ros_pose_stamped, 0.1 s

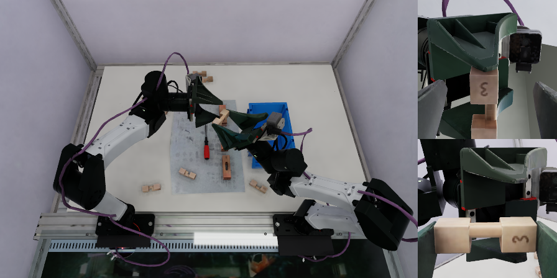R 220 -29 341, 55 64 53, 82 -53 -21, 65. L 259 -14 332, -2 -100 -2, 22 -2 97, 58. Camera -173 1 948, 48 2 -88, 1 -100 -2
right_pose: {position: {x: 0.2203, y: -0.0287, z: 0.3409}, orientation: {x: -0.461, y: -0.146, z: -0.743, w: 0.462}}
right_gripper: {position: 0.0646}
left_pose: {position: {x: 0.2590, y: -0.0138, z: 0.3323}, orientation: {x: 0.709, y: 0.074, z: -0.084, w: 0.696}}
left_gripper: {position: 0.0578}

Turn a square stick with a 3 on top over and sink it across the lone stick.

right_pose: {position: {x: 0.2043, y: -0.0507, z: 0.3427}, orientation: {x: -0.472, y: -0.160, z: -0.738, w: 0.454}}
right_gripper: {position: 0.0234}
left_pose: {position: {x: 0.3016, y: 0.0449, z: 0.3214}, orientation: {x: 0.722, y: 0.063, z: -0.021, w: 0.689}}
left_gripper: {position: 0.0577}
